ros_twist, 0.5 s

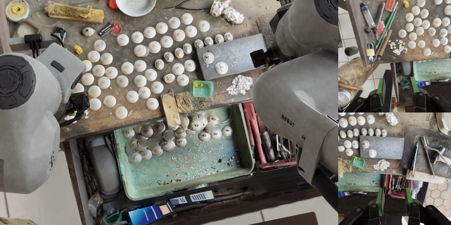R 436 -201 193, 16 0 -99, 25 -97 4, 40. L 370 220 176, 16 3 -99, 9 -100 -2, 46. Camera 118 30 1101, 24 -2 -97, -8 -100 0

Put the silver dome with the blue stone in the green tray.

right_twist: {linear: {x: 0.044, y: 0.075, z: -0.091}, angular: {x: -0.02, y: 0.15, z: 0.10}}
right_gripper: {position: 0.040}
left_twist: {linear: {x: 0.015, y: -0.071, z: -0.094}, angular: {x: -0.01, y: 0.16, z: 0.04}}
left_gripper: {position: 0.046}
